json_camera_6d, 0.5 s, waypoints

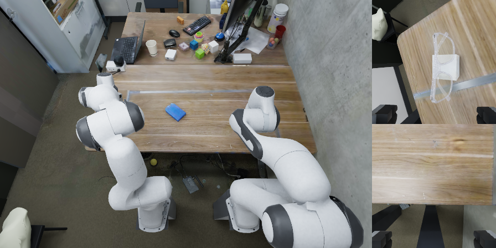R 315 9 998, 5 48 88, 100 -3 -4, 78. L -454 -43 1195, -12 76 64, 38 -56 73, 76. Camera 1192, -2 -46 -89
{"right": {"position": [0.315, 0.009, 0.998], "rotation": [-0.008, -0.877, 0.481, 0.999, -0.030, -0.038], "gripper": 0.078}, "left": {"position": [-0.454, -0.043, 1.195], "rotation": [-0.917, -0.330, 0.224, 0.382, -0.564, 0.732], "gripper": 0.076}}

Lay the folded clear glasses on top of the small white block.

{"right": {"position": [0.315, 0.009, 0.998], "rotation": [-0.008, -0.876, 0.481, 0.999, -0.030, -0.038], "gripper": 0.078}, "left": {"position": [-0.453, -0.037, 1.197], "rotation": [-0.913, -0.332, 0.237, 0.393, -0.557, 0.732], "gripper": 0.078}}
